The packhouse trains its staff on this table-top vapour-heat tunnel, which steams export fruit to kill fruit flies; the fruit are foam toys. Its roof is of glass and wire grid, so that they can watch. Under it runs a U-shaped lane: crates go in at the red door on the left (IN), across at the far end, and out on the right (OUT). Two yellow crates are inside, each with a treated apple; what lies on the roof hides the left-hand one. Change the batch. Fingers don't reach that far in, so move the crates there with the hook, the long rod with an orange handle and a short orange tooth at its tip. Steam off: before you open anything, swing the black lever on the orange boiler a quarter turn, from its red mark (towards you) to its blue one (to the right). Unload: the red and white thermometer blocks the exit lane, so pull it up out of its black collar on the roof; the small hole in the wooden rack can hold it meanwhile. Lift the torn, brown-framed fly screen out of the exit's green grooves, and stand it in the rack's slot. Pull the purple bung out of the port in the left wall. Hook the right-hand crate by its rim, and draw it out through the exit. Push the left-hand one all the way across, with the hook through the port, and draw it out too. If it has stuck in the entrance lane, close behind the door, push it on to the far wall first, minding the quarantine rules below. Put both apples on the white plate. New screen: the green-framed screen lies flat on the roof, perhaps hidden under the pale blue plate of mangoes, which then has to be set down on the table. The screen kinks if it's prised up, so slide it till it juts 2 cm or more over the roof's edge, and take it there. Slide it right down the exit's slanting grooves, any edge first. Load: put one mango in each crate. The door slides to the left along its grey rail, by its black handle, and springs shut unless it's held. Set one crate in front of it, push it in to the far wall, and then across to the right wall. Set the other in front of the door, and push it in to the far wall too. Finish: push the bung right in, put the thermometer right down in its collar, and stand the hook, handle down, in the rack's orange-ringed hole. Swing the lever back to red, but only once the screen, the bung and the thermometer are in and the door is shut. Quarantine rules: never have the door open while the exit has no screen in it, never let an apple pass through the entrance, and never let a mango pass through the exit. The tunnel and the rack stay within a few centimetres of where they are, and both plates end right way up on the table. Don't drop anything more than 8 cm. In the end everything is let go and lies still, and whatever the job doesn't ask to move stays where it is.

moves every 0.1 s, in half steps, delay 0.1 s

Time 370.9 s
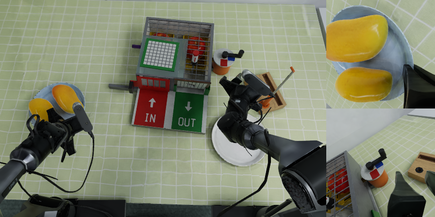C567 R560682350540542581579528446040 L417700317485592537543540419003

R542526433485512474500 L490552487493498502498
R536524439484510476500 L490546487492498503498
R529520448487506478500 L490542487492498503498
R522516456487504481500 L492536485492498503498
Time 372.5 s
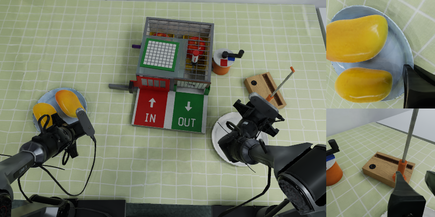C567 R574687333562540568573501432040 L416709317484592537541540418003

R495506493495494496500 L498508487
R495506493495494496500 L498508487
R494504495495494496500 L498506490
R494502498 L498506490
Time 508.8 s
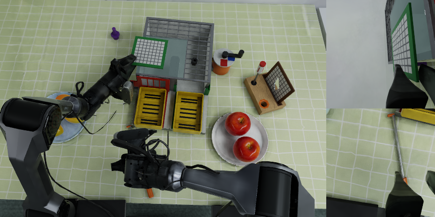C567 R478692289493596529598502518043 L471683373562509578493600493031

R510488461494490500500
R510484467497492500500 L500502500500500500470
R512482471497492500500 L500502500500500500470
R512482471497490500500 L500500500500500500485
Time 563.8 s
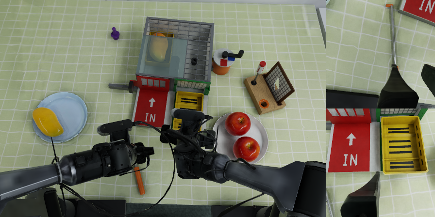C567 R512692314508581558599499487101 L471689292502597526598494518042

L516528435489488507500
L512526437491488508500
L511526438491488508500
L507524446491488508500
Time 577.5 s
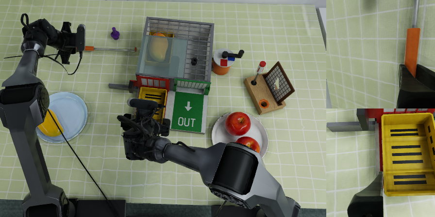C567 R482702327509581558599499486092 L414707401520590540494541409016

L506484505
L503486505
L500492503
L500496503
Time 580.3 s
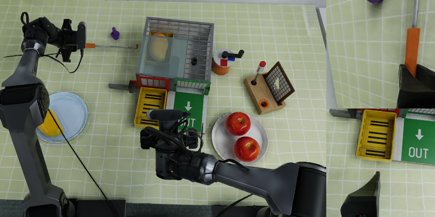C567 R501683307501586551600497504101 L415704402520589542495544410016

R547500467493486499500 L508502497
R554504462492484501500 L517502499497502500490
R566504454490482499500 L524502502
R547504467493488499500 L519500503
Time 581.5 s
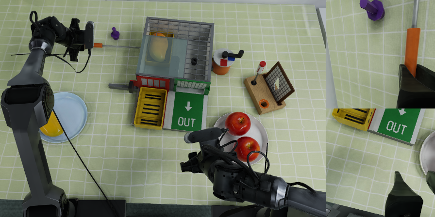C567 R522683294491589544597498523043 L422704402522589541494543410016

R512508489 L507508501
R513506488497496500500 L509508502
R513508488497496500500 L509508502499504502490
R512508489 L509508502
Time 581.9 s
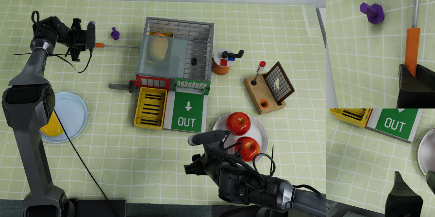C567 R524684292491589544597498524043 L424704402522588541493543410016

R507506492 L504508501
R502504494 L503508500
R498504496 L503510500
R498504496 L502510501
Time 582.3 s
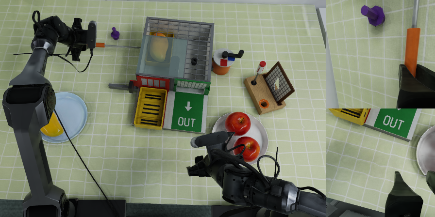C567 R525684292490590543597498525043 L424703402522588541493544410016

R498504496 L502510501
R498504496 L503510500
R498504496 L501508498
R500504497 L500508497
L500506497
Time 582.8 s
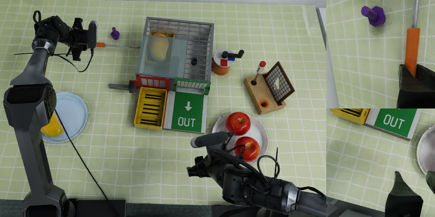C567 R525685291490590543597499525043 L425704403522588541492544410016

L500504497
hold
hold
hold
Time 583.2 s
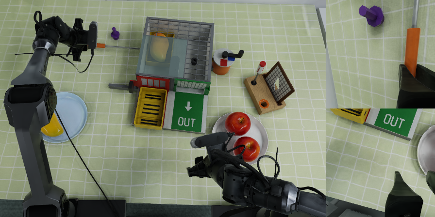C567 R525685291490590543597499525043 L425704403522589541492543410016

hold
L526500501500502500490
L551500502500504500490
L574498503500506500490
L587500503500506500490
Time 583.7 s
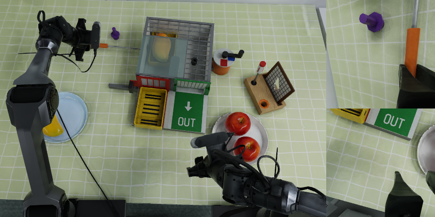C567 R525685291490590543597499525043 L431704403522589540490543410016

L589498497
L583498495
L556498496
L547498498
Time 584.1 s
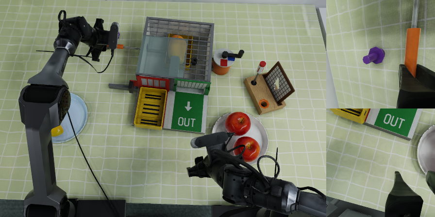C567 R525685291490590543597499525043 L445704402523589538488542410016

L540498500
L543498500
L540496500
L533498502
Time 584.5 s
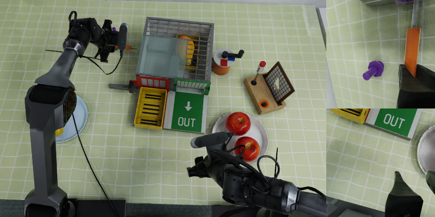C567 R525685291490590543597499525043 L451705401523590538488541410016

L527498502
L523498504
L523498504
L523498504
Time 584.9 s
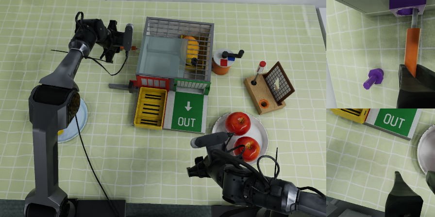C567 R525685291490590543597499525043 L455705401522590538488541410016

L521498503
L517498504
L512498505
L509498505
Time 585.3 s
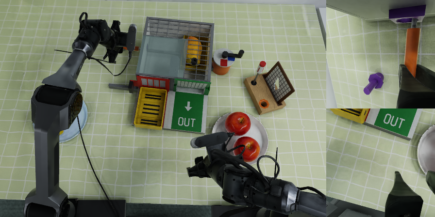C567 R525685291490590543597499525043 L456705400522590538488542410016

L509498505
L509498505
L510498503
L510498503
L507498504
L509498502
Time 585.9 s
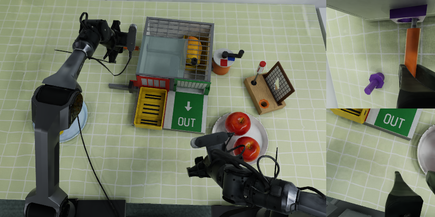C567 R525685291490590543597499525043 L456705401522589539488542410016

L507498501
L507498501
L507498501
L506500500
L506500500
L506500500
L506498500
L506500500
L504500498
L504500498
L504500498
L504500498
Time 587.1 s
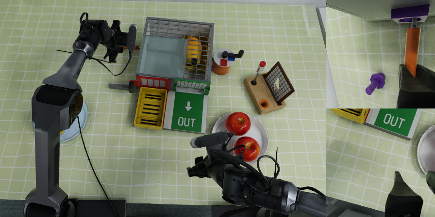C567 R525685291490590543597499525043 L456705401522589540488543410016

L504500498
L475498502
L444498504
L442498506
L417496508
L390496511
L379498512
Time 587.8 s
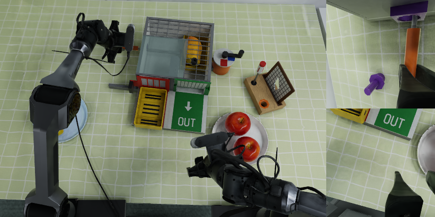C567 R525685291490590543597499525043 L453705402526588539488543411016

L369496509499498507490
L368496500498496506490
L378496495498496506490
L383496489498496506490
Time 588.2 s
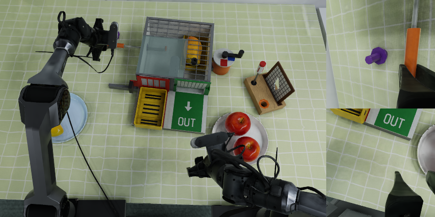C567 R525685291490590543597499525043 L439705404525588541490544411016

L391496486498496506490
L401494486498496506490
L408494487498494506490
L420494489498496506490
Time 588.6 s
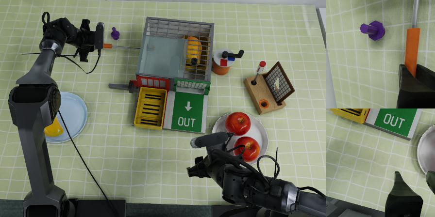C567 R525685291490590543597499525043 L429706403524588541493544411016

L427494490498496506490
L431494488498498506490
L434494488498498506490
L435494487498498506490
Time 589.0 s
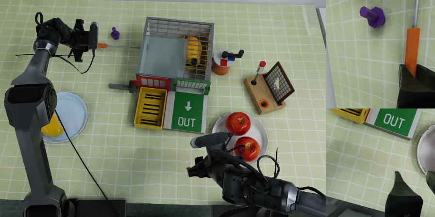C567 R525685291490590543597499525043 L425705403523588542494544411016

L436494485496498505490
L436494485496498505490
L439494485496498505490
L445494484495498506490
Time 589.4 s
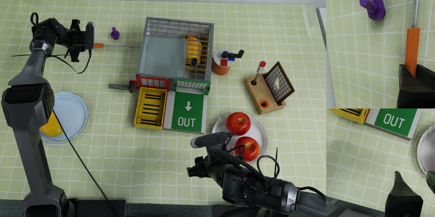C567 R525685291490590543597499525043 L422705403523588543495545411016

L451496484495500506490
L455494485495500506490
L454494487496500507490
L454494487498500506490
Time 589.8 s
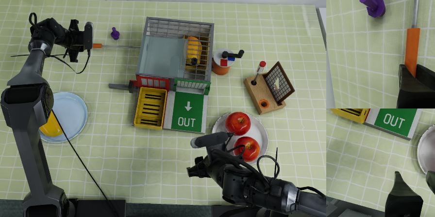C567 R525685291490590543597499525043 L421705403523588542495544410016

L454494487498500506490
L461496487498500506490
L474500491
L490502494
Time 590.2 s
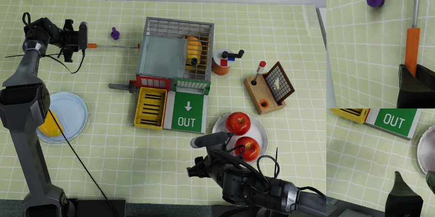C567 R525685291490590543597499525043 L416704402520588542495544410016

L500502497
hold
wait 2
L484484497496496499490
L467468493494490498490
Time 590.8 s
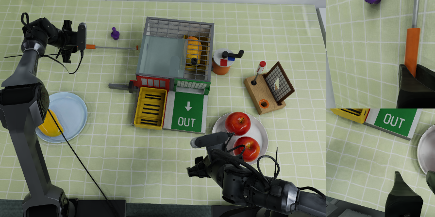C567 R525685291490590543597499525043 L415704401520589541494543410016

L473454479488476495490
L488450468485464493490
L503446463482456493490
L510450458481452492490
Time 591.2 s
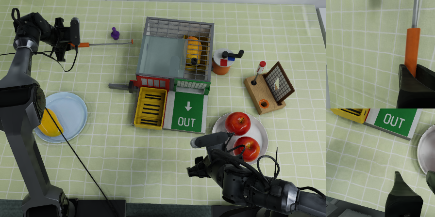C567 R525685291490590543597499525043 L411696397516591537510536407016

L519458453481452492490
L523462451482452493490
L529464451484450494490
L535464453485450495490
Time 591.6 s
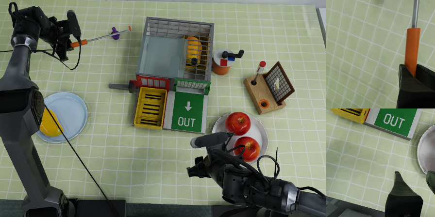C567 R525685291490590543597499525043 L414689388510595531536526410016

L547466451488450495490
L557466449488450495490
L569472451491454495490
L573476455494458495490
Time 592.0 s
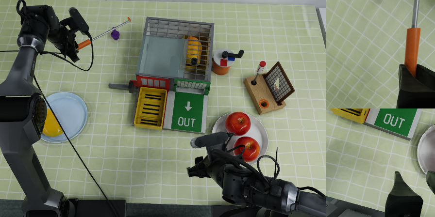C567 R525685291490590543597499525043 L422682380504596527559519422016

L571480458497464497490
L572484459497472497490
L575488459500478497490
L578490459500480497490
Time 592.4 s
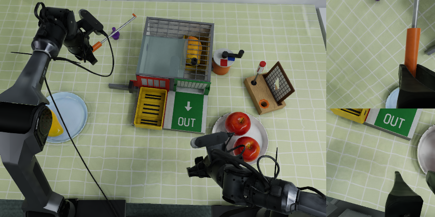C567 R525685291490590543597499525043 L434679372501597525572517432016

L559492471500486497490
L557492473503488497490
L561494466503492497490
L572494459503492497490
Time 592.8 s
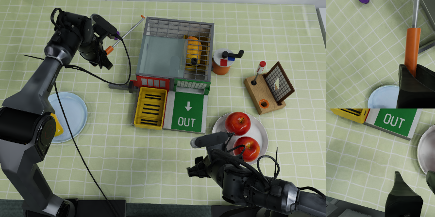C567 R525685291490590543597499525043 L444678365500597524577515438016

L562494471504494498490
L557494470504496498490
L560494464
L567492455505500497490
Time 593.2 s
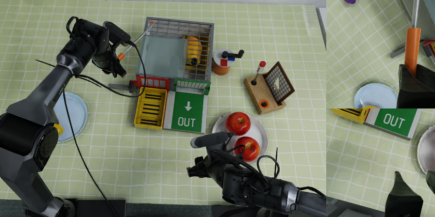C567 R525685291490590543597499525043 L454677358500597524578515439016

L557494467505500497490
L554494465505502497490
L556494459505502497490
L563494448505504497490
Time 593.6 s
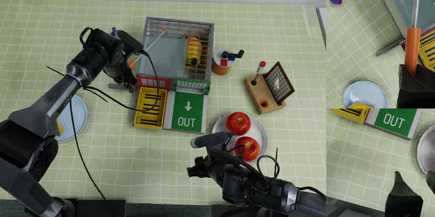C567 R525685291490590543597499525043 L463676350501597524577515438016

L551494462505504497490
L548494459505504497490
L547494451505506497490
L552494439505508497490
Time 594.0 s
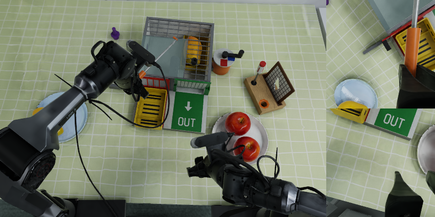C567 R525685291490590543597499525043 L470675342502597524575515436016

L545496454504506495490
L539496452503506497490
L537496442504506498490
L539496430504506498490
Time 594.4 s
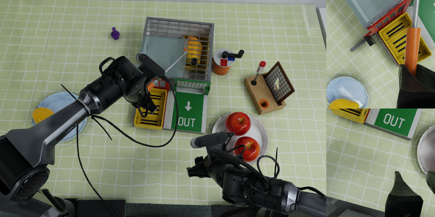C567 R525685291490590543597499525043 L476674332503597524573514433016

L531498445
L524500444501502498490
L519504435
L520504422
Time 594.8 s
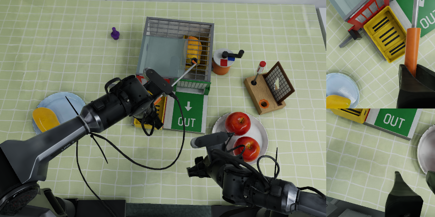C567 R525685291490590543597499525043 L481674319504597525571514431016

L515504439
L508510441501494498490
L502516433500488497490
L501520422498482496490
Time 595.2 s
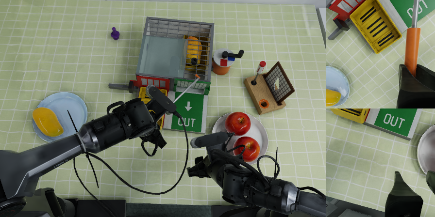C567 R525685291490590543597499525043 L482675307504597524572514432016

L506514444500486497490
L503520447500476494490
L500530442498466493490
L499526455498470493490
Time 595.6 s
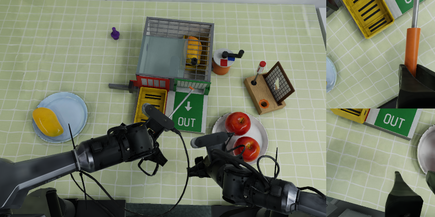C567 R525685291490590543597499525043 L480679296502597523580512442016

L501528459499466492490
L504532459498460490490
L502538454498454490490
L501540456498450490490
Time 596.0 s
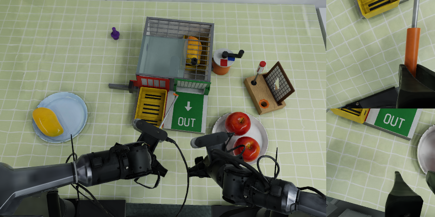C567 R525685291490590543597499525043 L479684288499598521591509460016

L500540457498450490490
L498540459498450490490
L497540463498450490490
L497540463498450490490
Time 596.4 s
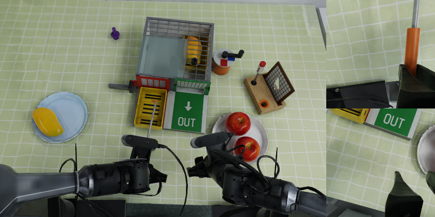C567 R525685291490590543597499525043 L477690281497598520599506488016

L496538465497450492490
L494540464498450493490
L495550466497452495490
L496560470498456496490
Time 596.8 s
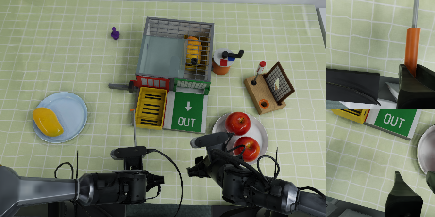C567 R525685291490590543597499525043 L475695275496598519599501516016

L501548480498470499490
L506548490498484499490
L511546496
L508548499
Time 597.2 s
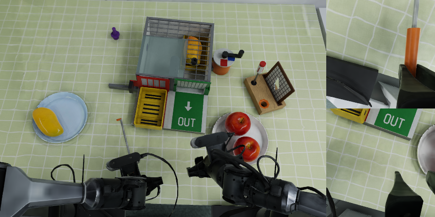C567 R525685291490590543597499525043 L475702273495598517596500528016

L509542502
L507536504
L506532502
L503530503
